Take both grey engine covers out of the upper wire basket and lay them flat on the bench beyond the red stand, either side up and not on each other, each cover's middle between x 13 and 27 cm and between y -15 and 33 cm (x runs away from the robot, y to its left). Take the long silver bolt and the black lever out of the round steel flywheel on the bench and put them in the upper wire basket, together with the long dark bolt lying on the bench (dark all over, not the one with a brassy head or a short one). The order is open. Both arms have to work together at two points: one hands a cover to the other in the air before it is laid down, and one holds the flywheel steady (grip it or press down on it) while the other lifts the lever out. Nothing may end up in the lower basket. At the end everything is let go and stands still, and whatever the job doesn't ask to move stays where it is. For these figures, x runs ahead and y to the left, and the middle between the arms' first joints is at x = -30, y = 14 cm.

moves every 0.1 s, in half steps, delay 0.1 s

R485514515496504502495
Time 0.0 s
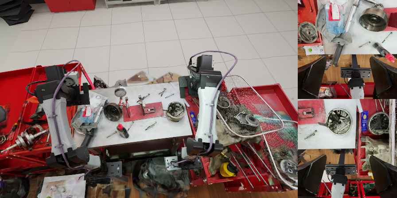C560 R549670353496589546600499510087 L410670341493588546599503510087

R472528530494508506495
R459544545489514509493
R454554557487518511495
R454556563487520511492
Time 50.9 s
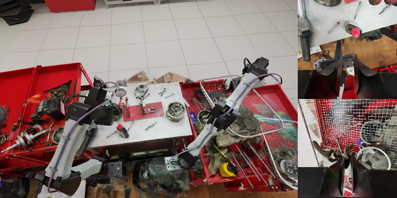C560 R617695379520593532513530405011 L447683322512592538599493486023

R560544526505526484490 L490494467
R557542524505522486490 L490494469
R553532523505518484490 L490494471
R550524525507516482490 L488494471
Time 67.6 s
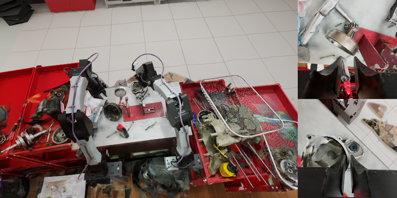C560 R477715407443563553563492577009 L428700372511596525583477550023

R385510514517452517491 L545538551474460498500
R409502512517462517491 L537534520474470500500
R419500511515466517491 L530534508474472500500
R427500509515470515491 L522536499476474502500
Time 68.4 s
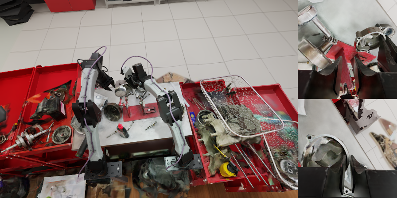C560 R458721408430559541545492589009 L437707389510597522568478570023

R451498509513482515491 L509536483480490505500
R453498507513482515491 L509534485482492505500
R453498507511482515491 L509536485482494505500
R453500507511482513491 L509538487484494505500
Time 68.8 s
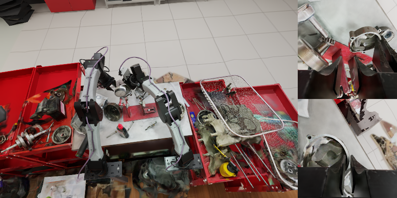C560 R455722407429559539543491590009 L438709390509598520565479573023

R455502507509484513491 L509538487484494505500
R461498507511484513491 L507532484484496505500
R465494508511486515491 L505530482484496505500
R469492510511486515491 L505530482486498505500
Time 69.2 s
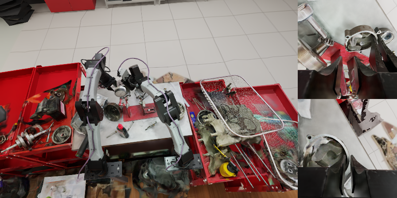C560 R452724407429559538542492591009 L439710391509598519564480574023

R471492510511486513491 L503524480486498505500
R473494508509486513491 L503524480486498505500
R473496508509486513491 L503522480486498503500
R475496508507488512491 L501520482488498501500
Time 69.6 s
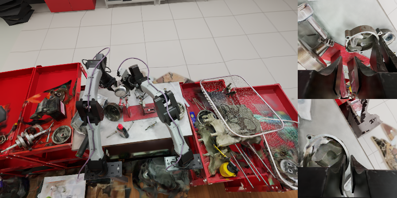C560 R451724407427557538541491591009 L439712390508598517564482575023

R482492507507490511491 L501514486492498501500
R488488507506494506491 L499508490
R494484506506496504491 L500502496
R498488506 L500494500
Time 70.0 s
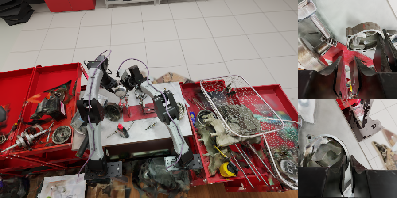C560 R449724407423553536537491593009 L439715389507599512563486576023

R500496504 L500494500
R504500502 L500494500
R504500502 L500494502
R504502500 L500494502
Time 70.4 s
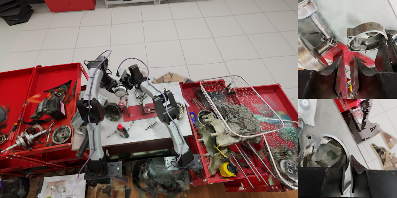C560 R448723408422552536536489593009 L439715388506599512563487576023

R504502500 L500494502
R504504500 L500494502
R502504498 L500494502
R502504498 L500494502
R502504498 L500494502
R504504500 L500494502
R502502500 L508504501498502500500
R502504498 L514512499496502502500
L520520497492502501500
R504504500 L522530497490502503500
R504502500 L514538501490500503500
R502504500 L502546500490498503500
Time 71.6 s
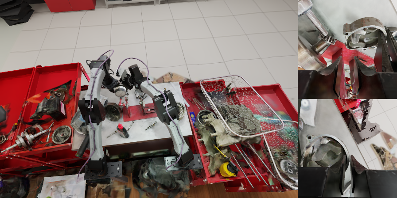C560 R448722408422552536536489593009 L442715388506599511565487575023

R502502498 L496540502492498501500
L494534502494498502500
R502504498 L496530504
L496528506
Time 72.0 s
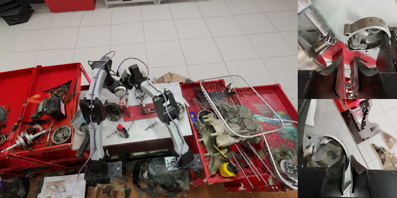C560 R448722408423552536536489593009 L443717387506599509565490575023

L495524508
L495522510
L493526510
L493532508
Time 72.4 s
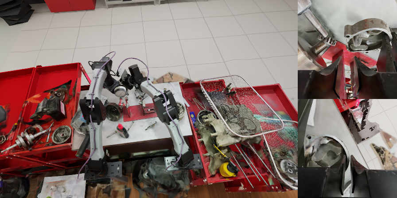C560 R448723408423552536536489593009 L443718388506599509565490575023

L496528504
L498526504
L498522506
L496520506
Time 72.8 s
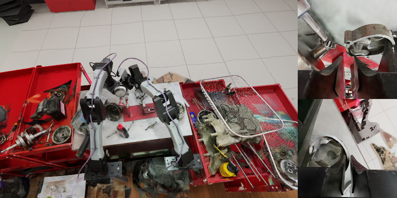C560 R448723408423552536536489593009 L443722388505600508565491575023

L496518506
L496520506
L494518506
L494514504
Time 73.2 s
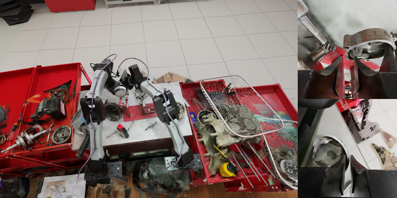C560 R448723408423552536536489593009 L443724388505600508565491575023

L494508504
L494508502
L494508500
L494508500
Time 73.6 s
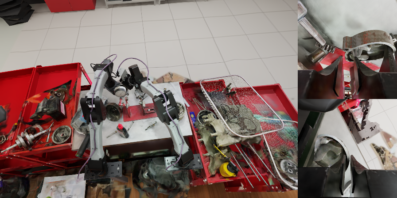C560 R448723408423552536536489593009 L443724389505600508565490575023

L494508500
L496506500498500500477
L498504500498500500477
L498502500500500500489
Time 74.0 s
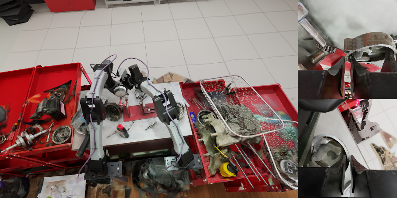C560 R448723408423552536536489592009 L442725389505600507565491575008

hold
hold
hold
hold
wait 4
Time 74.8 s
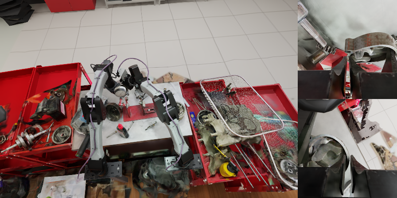C560 R449723408423553536537489592009 L442726388506600507565491575005

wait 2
L498496500500500500514
L498498500500500500510
L500498502500500500508
L502498500
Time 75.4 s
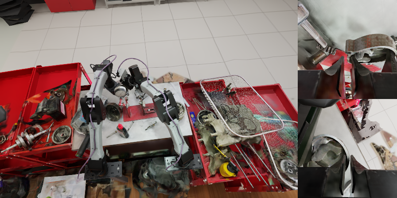C560 R449723408423553536537489592009 L442726389505600507564491576015

L508498501
L508498501
L508502501
L506508502
L504506502
L502506502
L502506500
L502508500
L504506500500500500486
L502506500500500500486
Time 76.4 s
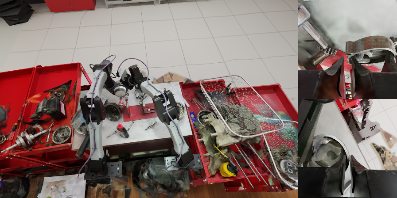C560 R448723408423553536536490593009 L441726389505600508564490576011

L502506498498500500494
hold
hold
hold
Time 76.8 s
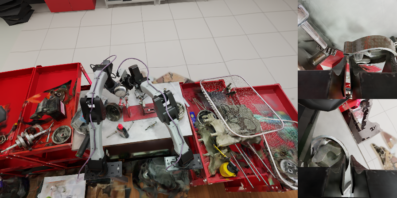C560 R448723408423552536536489593009 L442726389505600507565491575005

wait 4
R502500500500502500514
R502500500500502500513
R502500500500502500512
L500494502
L500484502
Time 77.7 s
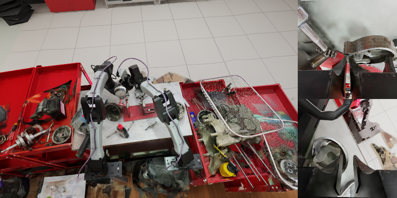C560 R448723408423552536536489593021 L442729389505600505564493576005

L500484502
R516480499500504498500 L504498506502492498496
R528458496500506498500 L505512508498482496496
R551442493496514496500 L509518511495470490496
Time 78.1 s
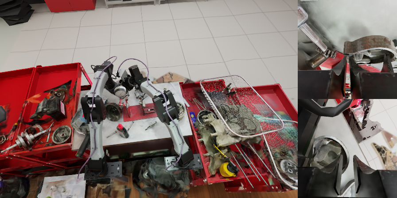C560 R448724407423553536536490593021 L442729389505600505563492577005

R567426492492522493500 L513522513489460485496
R586424500487534491500 L517526513485454481496
R598436502483542489500 L519522515485450477496
R602462501475548486500 L518516507484448475496
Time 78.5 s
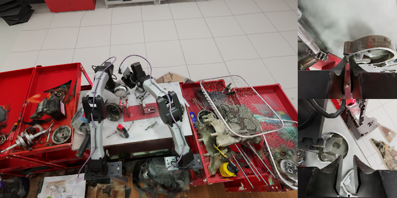C560 R456715407427555542545492589021 L443732392508600504549492587005

R602478497471550486500 L520508507486448473496
R601486491469552488500 L521512509488450473496
R599482486471554490500 L523524510488450471496
R600474478474554492500 L520538505489464477496
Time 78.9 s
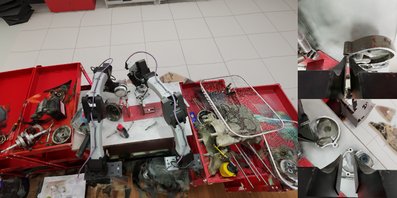C560 R469713407441564549564499577021 L445734394516599502526494596005

R598474470476554492500 L516540505493478482496
R599482460474556492500 L511528509501488486496
R599492456474556492500 L509524509501494488496
R600500448474556492500 L508516503501496490496
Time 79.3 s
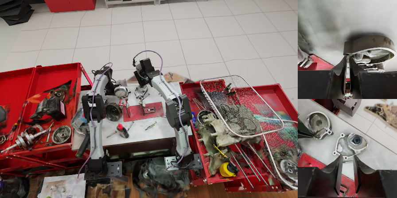C560 R480709404456571555581505559021 L446740394520598501514496599005

R600504442474556492500 L506508502501498492496
R598502440476556492500 L504508498498498494496
R596500438478556495500 L502508496
R594502436478556495500 L502508496
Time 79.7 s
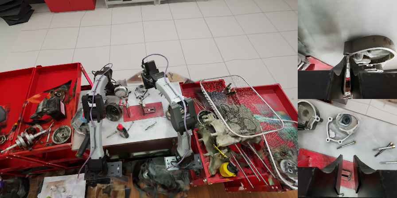C560 R492711397471578556593508536021 L446741395522598502513495599005

R595504434478556495500 L502508496
R593504432478554493500 L502506496496498496514
R593504430476554492500 L502506494496500498512
R593504428476556494500 L500484494496500498510
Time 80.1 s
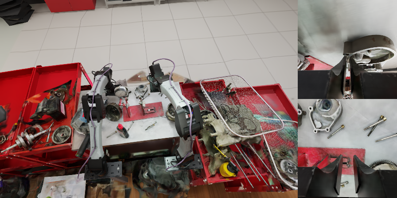C560 R504711389486583554599510511021 L447741395523597503513494599012

R593504426476556494500 L498462494
R593504424476558494500 L492436493
R591504424474558494500 L486416493
R589502424474558494500 L471418482498500498512
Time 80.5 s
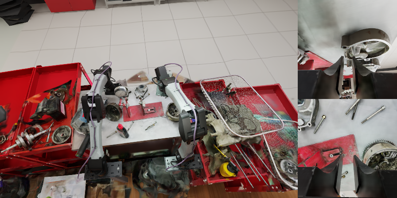C560 R515712381499587549598510485021 L446735397523597505512492599017

R589502424472556494500 L458432469494502498512
R587502422472556494500 L444444460492502497521
R585500421472556494500 L438432466500504498514
R583504419470556496500 L442430472506506498518
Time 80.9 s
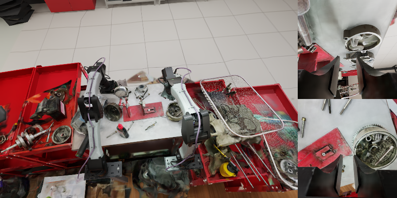C560 R526712374510591540590509458021 L439729396523597505509493599037

R582506417470554496500 L452430473508508499510
R563506430474540496500 L475430476508510499506
R552514433476534494500 L493430482508510499500
R544518439478528497500 L507436484508510499500
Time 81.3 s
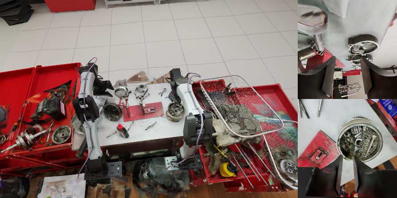C560 R535713368516594530578506437021 L430727394523597504508494599050

R546522439480526497500 L509438489510510499500
R544516445480524495500 L509442489508508501500
R531514454484516495500 L509442489508508501500
R523512461486510495500 L507448490508506501500
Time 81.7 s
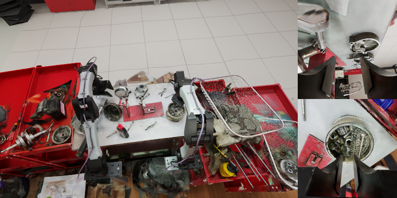C560 R540716364519596523570503428021 L430725393524597505510493599050

R521516461488508495500 L504462494506504500500
R520512467490508495500 L502482498
R520510473492506495500
R519508479494506496500 L500512500
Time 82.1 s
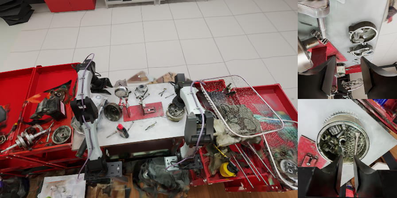C560 R541720361519596518568500426021 L430717392524597509512488599050

R517506481496504496500 L500518500
R515502485496504496500 L500518500
R513496487496504496500 L500518500
R513494489498504496500 L500516500
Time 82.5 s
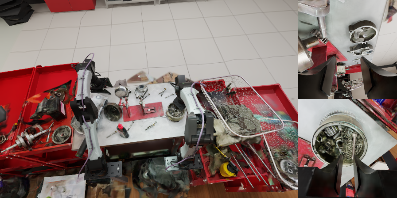C560 R542722360519597517567499426021 L430717392524597509512488599050

R513494487496502496500 L500516500
R513494487496502496500 L500516500
R513494487496502496500 L500516500
R511496489 L500514502
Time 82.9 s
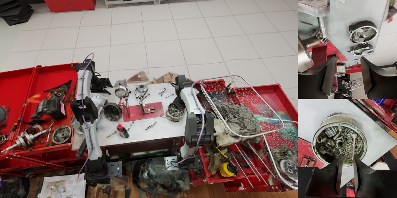C560 R542721360520596517566500425021 L430717392524597508512489599050

R507498488 L500512504
R505500490 L500510504
R503502490 L500508504
R501502490 L500504504
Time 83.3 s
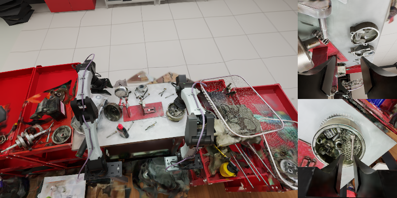C560 R543721360521596518566500424021 L430719391524597507512490599050

R501502492 L500500504
R500500494 L500500504
hold
hold
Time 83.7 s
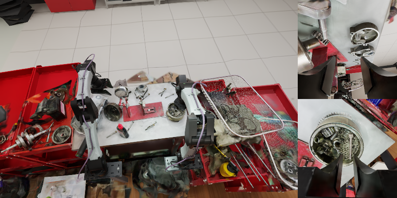C560 R543721359521596516565498424021 L430719392524597507512490599050

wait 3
R502512502
R506522504
R506528502
R503528508
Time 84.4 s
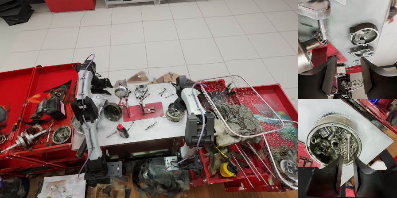C560 R544722357522597514565496424021 L430719392524597507512490599050

R501520514
R499514520508498501500
R499512520506498500500
R499510518506498500500
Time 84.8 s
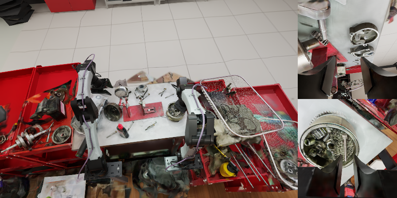C560 R545724356522597513565495424021 L430719392524597507512490599050

R499510518506498500500
R499510518506498500500
R499514514
R499518510
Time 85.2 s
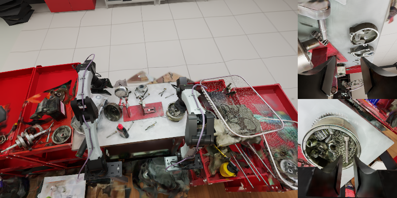C560 R544724357522597515565497424021 L430719392524597507512490599050

R500522504
R500524504
R500526502
R500526502
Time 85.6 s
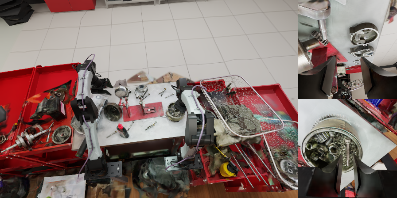C560 R545726358522596516565498424021 L430719392524597507512490599050

R500528502
R502528502
R500522504
R500516504
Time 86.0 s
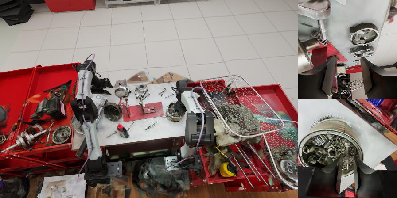C560 R545729358522596516565498424021 L430719392524597507512490599050

R500510504
R500510504
R500510502498500500490
R498510502498500500490
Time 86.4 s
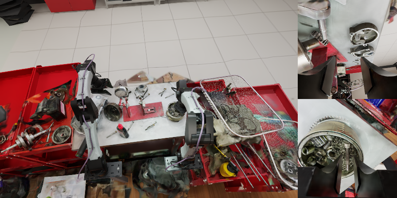C560 R545730358522596516565498424020 L430719392524597507512490599050

R500510500498500500493
R500510496
R500508496
R500508496
R500508496496500500487
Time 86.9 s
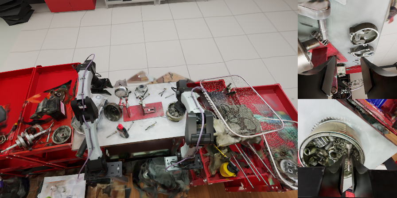C560 R545730358521596517565499424012 L430719392524597507512490599050

R500508496496502500487
R498506496496502500495
R498506496496502500495
R498506496496502500495
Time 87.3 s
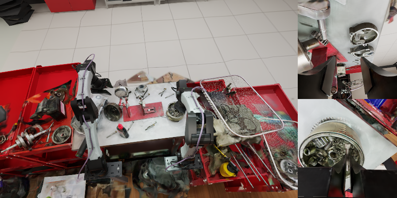C560 R545730358522596517566499425006 L430719392524597507512490599050

R498490496
R498474498
R496454500
R496434502
R494424500
R495428492
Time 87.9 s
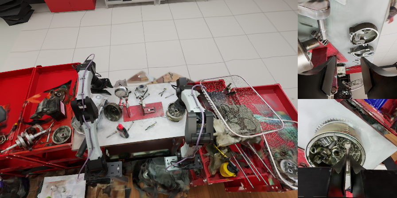C560 R545726361522596518566499425006 L430719392524597507512490599050

R495450484
R495466478494502500495
R495474480
R495476484
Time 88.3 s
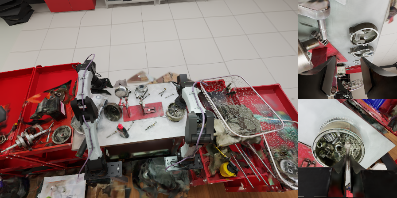C560 R545721361522596517566498425006 L430719392524597507512490599050

R495474488
R495474490
R497476492
R498482494
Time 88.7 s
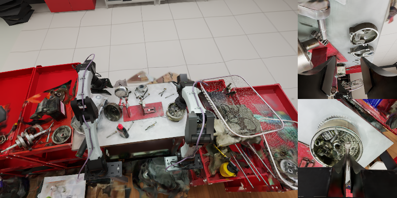C560 R545720360522596515565497424006 L430719392524597507512490599050

R498486494
R498488498
R498490502
R498494504
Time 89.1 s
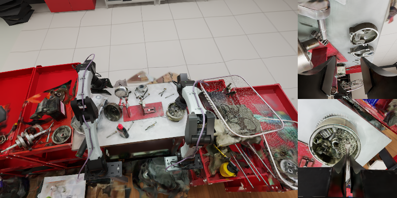C560 R545719359522596514564497423006 L430719392524597507512490599050

R498498504
hold
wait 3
R508478503502498500495
R518456505502496500495
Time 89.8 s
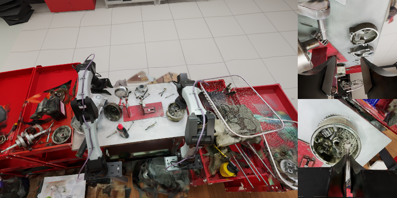C560 R545718359522596515564497423006 L430719392524597507512490599050

R532436504504494498495
R544430499502490498495
R557432492498490498495
R559436490496488498495
